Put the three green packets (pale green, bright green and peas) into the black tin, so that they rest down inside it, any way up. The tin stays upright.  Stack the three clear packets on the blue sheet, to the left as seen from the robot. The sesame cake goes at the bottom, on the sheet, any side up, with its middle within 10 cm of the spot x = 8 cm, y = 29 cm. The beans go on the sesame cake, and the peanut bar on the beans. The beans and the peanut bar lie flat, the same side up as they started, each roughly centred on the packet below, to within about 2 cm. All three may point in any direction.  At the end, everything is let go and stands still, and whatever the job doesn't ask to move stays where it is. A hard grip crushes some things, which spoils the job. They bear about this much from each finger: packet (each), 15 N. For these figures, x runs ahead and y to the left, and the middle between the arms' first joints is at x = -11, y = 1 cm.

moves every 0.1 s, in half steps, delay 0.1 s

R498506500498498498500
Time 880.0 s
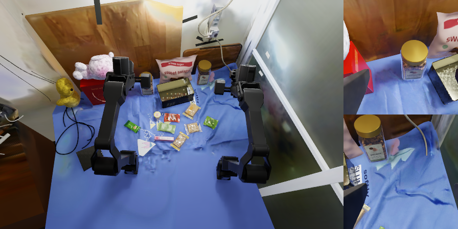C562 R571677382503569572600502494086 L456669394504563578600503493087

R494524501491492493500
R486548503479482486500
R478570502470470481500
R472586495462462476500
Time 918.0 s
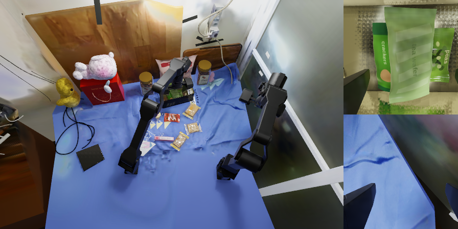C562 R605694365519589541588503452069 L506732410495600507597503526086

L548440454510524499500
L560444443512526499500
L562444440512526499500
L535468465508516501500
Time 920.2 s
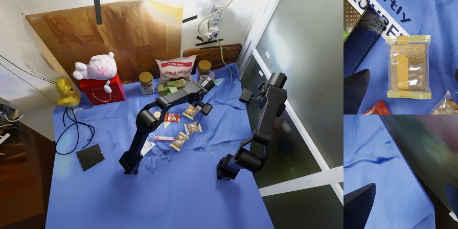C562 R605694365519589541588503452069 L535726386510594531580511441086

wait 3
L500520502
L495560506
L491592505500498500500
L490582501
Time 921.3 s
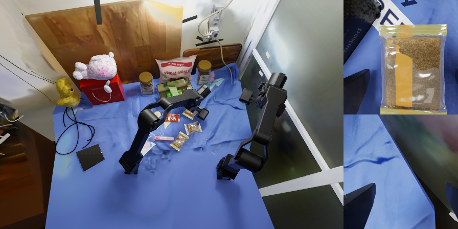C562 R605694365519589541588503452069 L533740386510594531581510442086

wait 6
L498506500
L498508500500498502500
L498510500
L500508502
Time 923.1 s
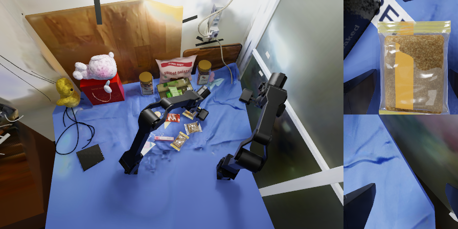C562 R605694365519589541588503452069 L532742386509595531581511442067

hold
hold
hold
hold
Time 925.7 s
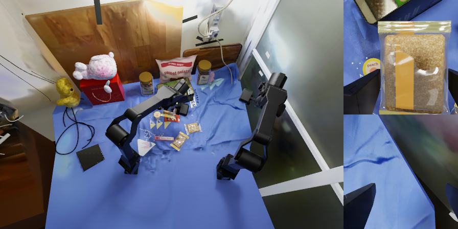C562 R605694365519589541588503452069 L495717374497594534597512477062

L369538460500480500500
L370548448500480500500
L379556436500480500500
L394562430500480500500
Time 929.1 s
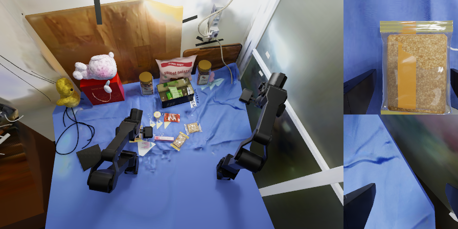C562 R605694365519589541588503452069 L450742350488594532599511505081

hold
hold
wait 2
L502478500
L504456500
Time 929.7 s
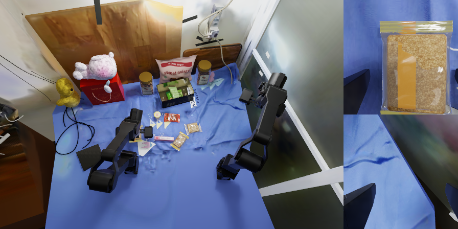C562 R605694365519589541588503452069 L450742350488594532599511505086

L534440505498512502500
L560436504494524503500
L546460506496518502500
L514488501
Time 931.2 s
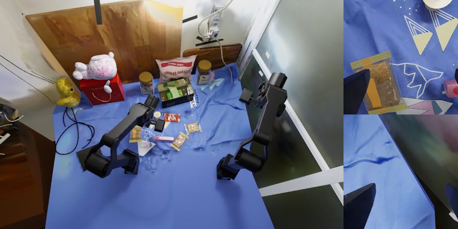C562 R605694365519589541588503452069 L470726357495596526595513471086

L609482538485556505500
L622490532485558507500
L628500522485558507500
L632508510485558507500
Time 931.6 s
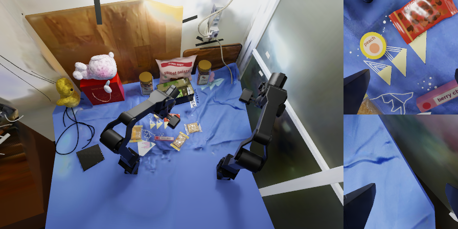C562 R605694365519589541588503452069 L494724363499599516575511435086

L629518500485556505500
L623526492485554505500
L612530482487548505500
L597530477489542505500
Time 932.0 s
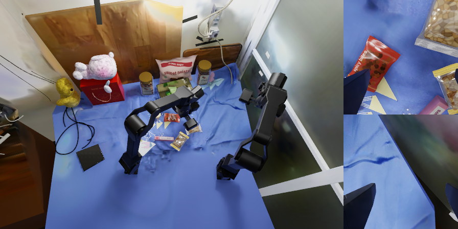C562 R605694365519589541588503452069 L520729362500600505545505411086

L579528475492536503500
L558524479494526503500
L533516489496514502500
L513506495
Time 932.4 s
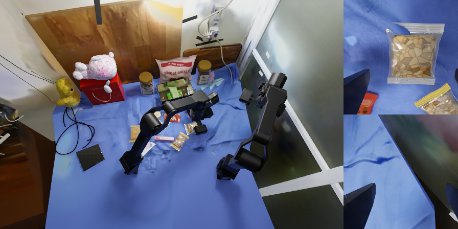C562 R605694365519589541588503452069 L534734357498600499524500403086

hold
hold
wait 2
L500520502500502500500
L496552502500504500500
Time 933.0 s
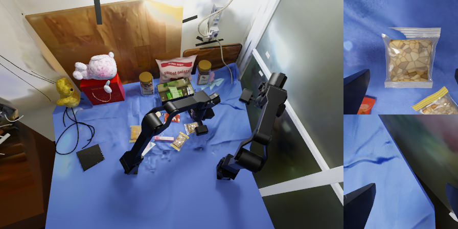C562 R605694365519589541588503452069 L535735357498600499523499403086

L492564497
L494538497
L500508500
hold
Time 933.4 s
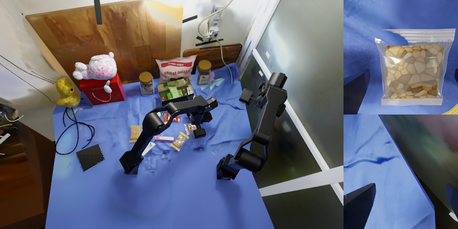C562 R605694365519589541588503452069 L534744357498600499522499402086

hold
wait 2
L500504500500502500500
L500506500
L500510500
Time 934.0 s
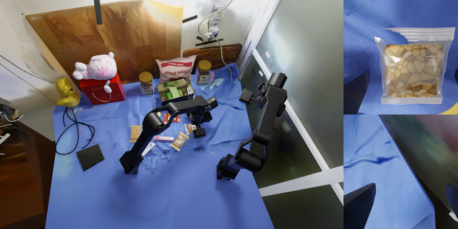C562 R605694365519589541588503452069 L534744357498600499521499402086

L500512498
L500510500
L500510500
L500500500
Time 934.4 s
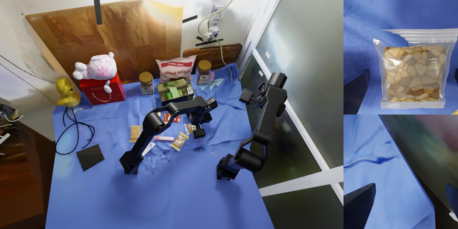C562 R605694365519589541588503452069 L534745357498600499521499402086

L500500500
hold
hold
hold
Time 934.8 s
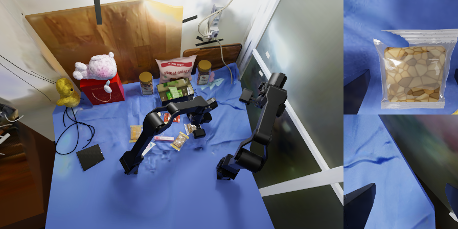C562 R605694365519589541588503452069 L534745357498600499521499402086

L500502500500500500474
L500502500500500500474
L500502498500500500487
hold
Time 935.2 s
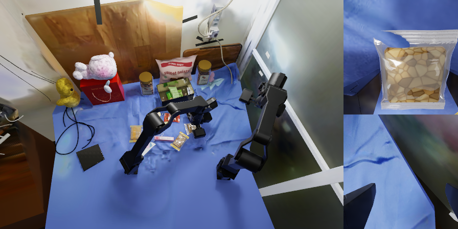C562 R605694365519589541588503452069 L534745357498600499521500402061

hold
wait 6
L500486500
L500472500
L502452500500496498500
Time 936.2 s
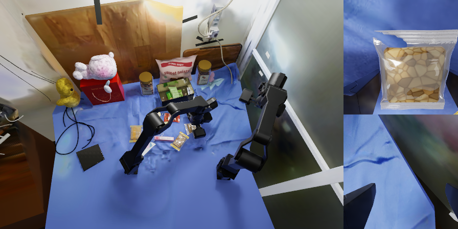C562 R605694365519589541588503452069 L534744357498600499521499402061

L500438502500490498500
L502456502502492498500
L502482502
hold
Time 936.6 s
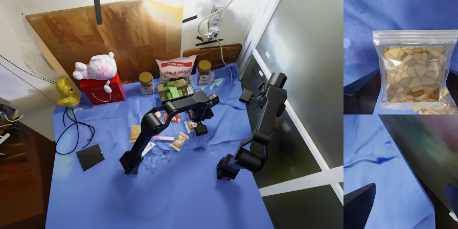C562 R605694365519589541588503452069 L534736357498600498525499403061

hold
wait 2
L489496507500496500500
L464492519500486500500
L426488535500470500500
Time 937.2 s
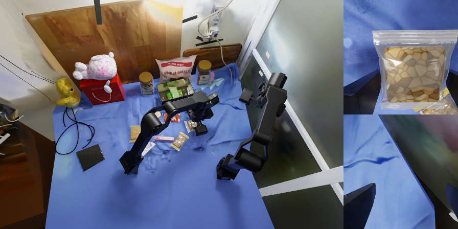C562 R605694365519589541588503452069 L533735358498600499527499404061

L389486544500454500500
L361484543500442500500
L338486533500432500500
L326490514500426500500
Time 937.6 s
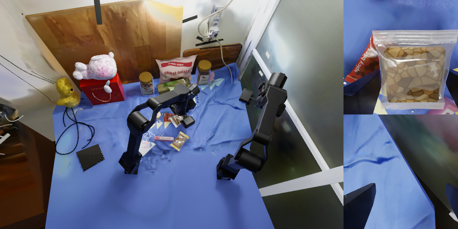C562 R605694365519589541588503452069 L509732366499600499557500418061

L322498491500424500500
L330506470500424500500
L346512451500424500500
L369518439500428500500
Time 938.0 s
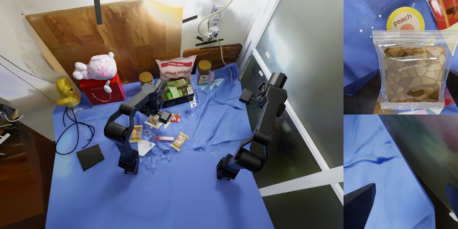C562 R605694365519589541588503452069 L474731364499600499591500458061

L396522434500436500500
L421520440500448500500
L444518451500462500500
L469512471500476500500
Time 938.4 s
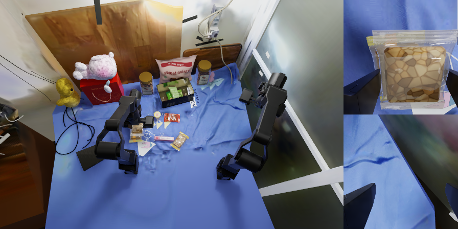C562 R605694365519589541588503452069 L453735352499600499600501498061

L489506489500490500500
hold
hold
hold
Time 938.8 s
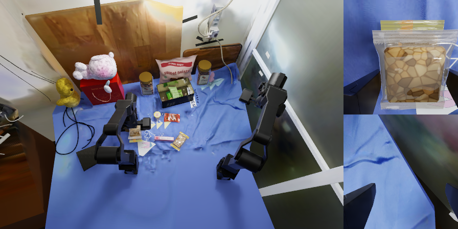C562 R605694365519589541588503452069 L450736349499600499600501505061

hold
L500502500
L500506500
L500510498
L500508498
L500506500
L500508500
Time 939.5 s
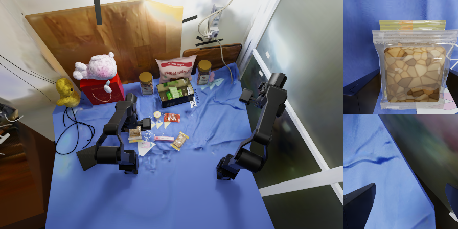C562 R605694365519589541588503452069 L450737349499600499600501505061

L500510500
L500506498
L500504498
L500506500
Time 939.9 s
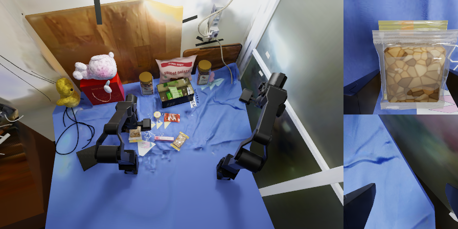C562 R605694365519589541588503452069 L450738349499600499600501505061

L500506500
L500506500
L500504498
hold
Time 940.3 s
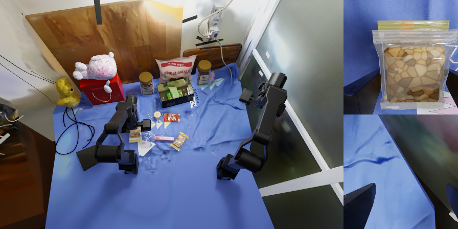C562 R605694365519589541588503452069 L450739349499600499600501505061

hold
hold
hold
L500500500498500500521
L500500500500500500521
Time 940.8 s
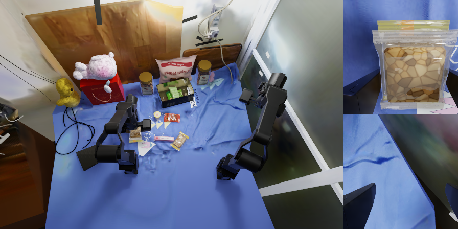C562 R605694365519589541588503452069 L450739349499600499600501505066

L500500500500500500511
hold
hold
hold
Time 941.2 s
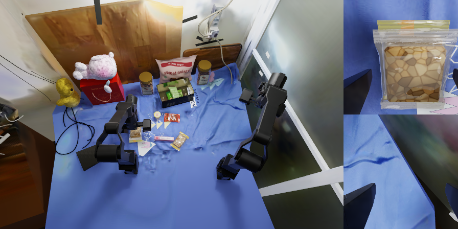C562 R605694365519589541588503452069 L450739349499600499600501505082

hold
L504476500
L506452501
L539436496500516500500
L569434488500530500500
L589434488500536498500
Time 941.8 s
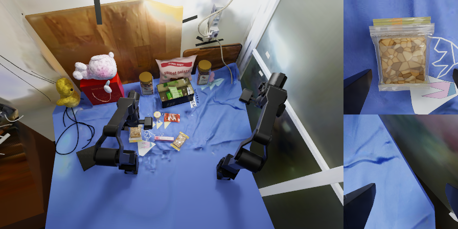C562 R605694365519589541588503452069 L455730349499600498600501498082

L591438489500534500500
L555464493500520500500
L518490498500506500500
hold
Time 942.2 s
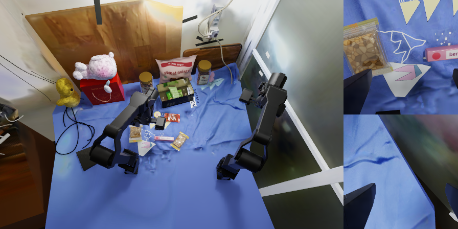C562 R605694365519589541588503452069 L470720347499600499598501480082

hold
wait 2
L508502503500504500500
L533506509500512500500
L569514515500520500500
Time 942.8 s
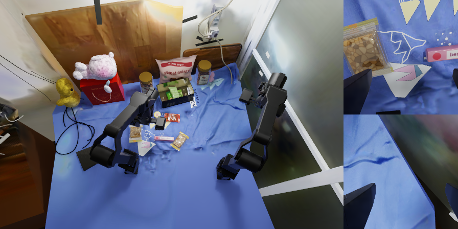C562 R605694365519589541588503452069 L471721348498600498598501478082

L601520516500530500500
L624530506500534500500
L638536489502536500500
L637542471502536500500
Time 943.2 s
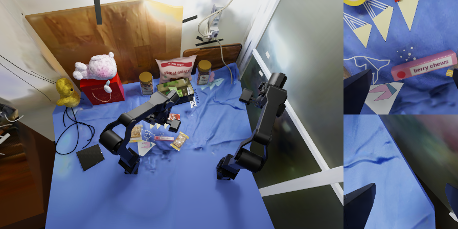C562 R605694365519589541588503452069 L492726349498600499591502458082

L623540457500532498500
L594536457500526500500
L557524469500516500500
L523510488
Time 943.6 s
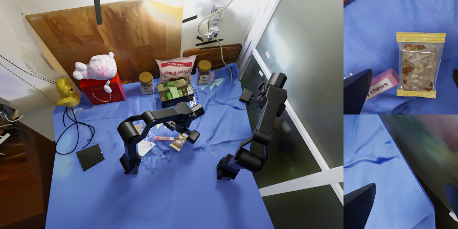C562 R605694365519589541588503452069 L514734342497600500580502440082

L506502501
hold
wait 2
L500516498
L496552498
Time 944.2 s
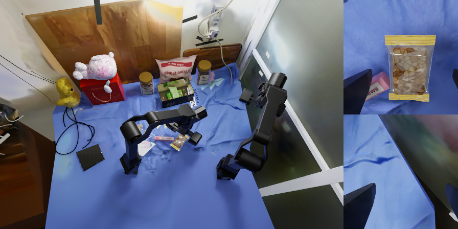C562 R605694365519589541588503452069 L516735341497600500579502439082

L492564495
L494536495
L498508498
hold
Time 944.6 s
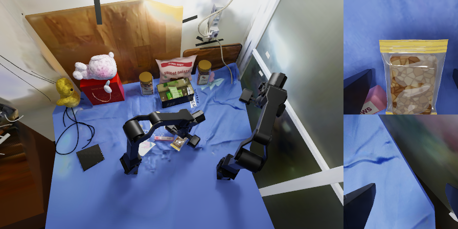C562 R605694365519589541588503452069 L515744340498600500579502439082

hold
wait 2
L500504500500502500500
L502508502
L500510500
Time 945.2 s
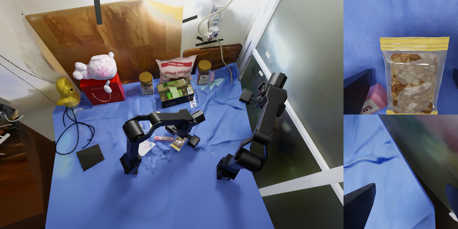C562 R605694365519589541588503452069 L515744340498600500579502439082

L498508500
L500508500
L500510498
L500500500
